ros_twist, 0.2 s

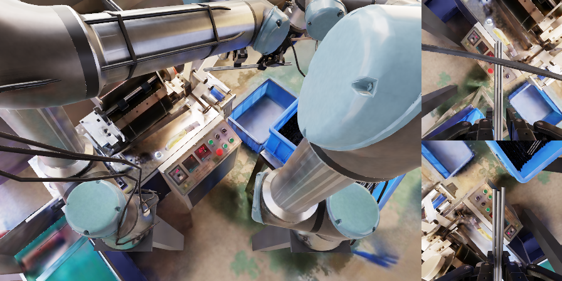R 457 -131 574, -3 36 -93, -100 -8 0, 13. L 450 -51 600, 0 0 -100, 100 9 0, 21. Camera -100 17 1191, 43 2 -90, 1 -100 -2

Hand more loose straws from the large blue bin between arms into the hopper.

right_twist: {linear: {x: 0.000, y: 0.000, z: 0.000}, angular: {x: 0.00, y: 0.00, z: 0.00}}
right_gripper: {position: 0.014}
left_twist: {linear: {x: 0.000, y: -0.001, z: -0.054}, angular: {x: 0.00, y: 0.00, z: 0.00}}
left_gripper: {position: 0.021}
